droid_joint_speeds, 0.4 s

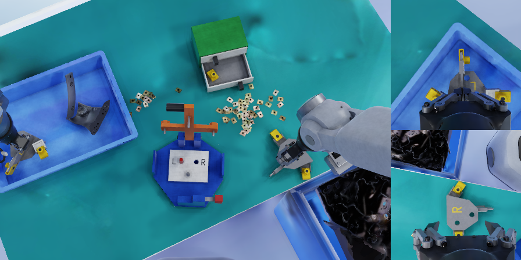R joints -114 -54 50 112 -57 33 -13, 410 -245 85, 8 2 -100, -59 81 -3, 88. L joints 116 53 -28 -89 69 -28 -20, 436 426 56, 0 1 -100, 46 89 1, 4. Camera 115 3 1254, 29 0 -96, -2 -100 0

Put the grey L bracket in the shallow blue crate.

[0.00, 0.00, 0.00, 0.00, 0.00, 0.00, 0.00, 0.01, 0.14, 0.03, -0.01, 0.06, -0.05, 0.09, 0.03, 1.00]
